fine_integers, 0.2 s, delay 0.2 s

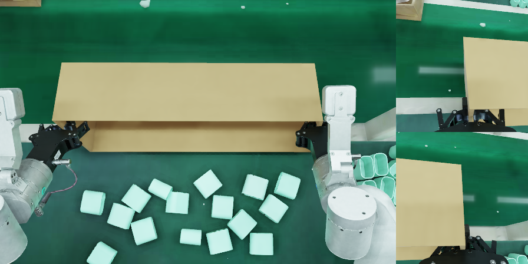R 467 -240 165, 73 -10 -67, 1 -99 17, 6. L 472 229 171, 74 -11 -67, 0 -99 17, 6. Camera 300 -7 856, 21 -1 -98, -2 -100 1
46741,-24008,16516,27423,1209,11896,646,47159,22899,17120,27350,1005,12003,631

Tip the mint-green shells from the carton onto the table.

50368,-23832,16264,29108,1435,7839,266,50839,23171,16787,29087,1338,7941,218
